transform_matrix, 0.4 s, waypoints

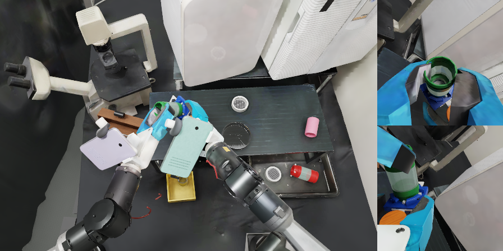R 372 -45 263, 80 39 -45, 59 -44 68, 63. L 370 16 305, 93 -29 -24, -3 -68 73, 33. Camera 57 -44 910, 40 -2 -92, -5 -100 0
right matrix: -0.064 0.593 0.803 0.372 0.810 -0.439 0.388 -0.045 0.583 0.675 -0.452 0.263; gripper: 0.063
left matrix: 0.374 -0.025 0.927 0.370 0.672 -0.682 -0.289 0.016 0.640 0.731 -0.238 0.305; gripper: 0.033

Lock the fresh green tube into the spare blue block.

right matrix: -0.082 0.667 0.740 0.373 0.823 -0.373 0.428 -0.047 0.562 0.645 -0.519 0.265; gripper: 0.022
left matrix: 0.371 -0.153 0.916 0.368 0.604 -0.709 -0.363 0.015 0.706 0.688 -0.170 0.302; gripper: 0.000
